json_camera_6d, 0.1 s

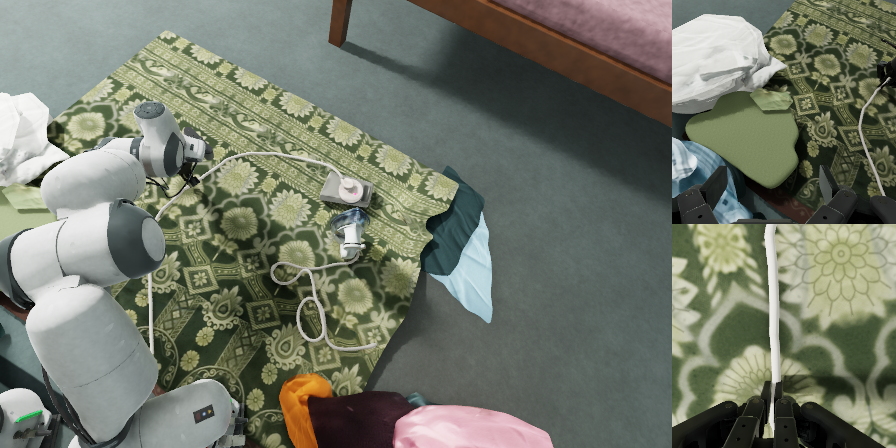R -487 -137 1108, -12 39 91, 70 68 -20, 8. L -822 14 596, -11 -13 98, 99 1 11, 89. Camera 1050, 12 -38 -92
{"right": {"position": [-0.487, -0.137, 1.108], "rotation": [0.701, -0.619, 0.353, 0.703, 0.683, -0.198], "gripper": 0.008}, "left": {"position": [-0.822, 0.014, 0.596], "rotation": [0.027, -0.991, -0.131, 0.993, 0.012, 0.115], "gripper": 0.089}}

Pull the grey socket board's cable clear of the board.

{"right": {"position": [-0.487, -0.138, 1.108], "rotation": [0.701, -0.619, 0.353, 0.703, 0.683, -0.198], "gripper": 0.004}, "left": {"position": [-0.822, 0.014, 0.596], "rotation": [0.027, -0.991, -0.131, 0.993, 0.012, 0.115], "gripper": 0.089}}
